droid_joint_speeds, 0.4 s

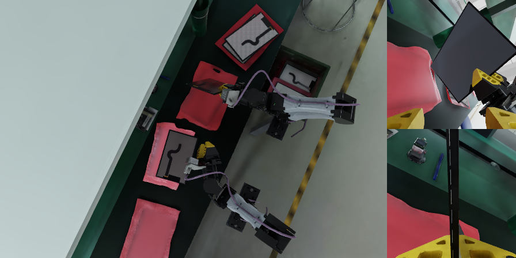R joints 15 51 23 7 14 -25, 315 -187 177, 93 0 -36, 18 -87 47, 2. L joints -11 65 16 41 44 -60, 278 57 186, 56 -82 -11, -29 -32 90, 43. Camera 291 136 1486, 4 -9 -99, -91 -42 0

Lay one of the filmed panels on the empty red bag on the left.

[0.00, 0.00, 0.01, 0.00, 0.00, -0.01, 1.00, -0.01, 0.00, 0.00, -0.02, 0.00, 0.01, 0.54]
